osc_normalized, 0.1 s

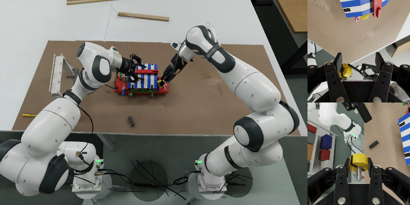R 347 -59 318, -46 60 -66, 82 1 -57, 38. L 397 37 328, 18 -70 -69, 90 -17 40, 64. Camera -189 -7 1126, 46 -1 -89, 0 -100 2

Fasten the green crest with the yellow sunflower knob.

[0.031, -0.055, -0.010, 0.051, 0.067, -0.074, 1.00, 0.018, -0.074, -0.032, -0.007, -0.018, -0.028, -0.45]
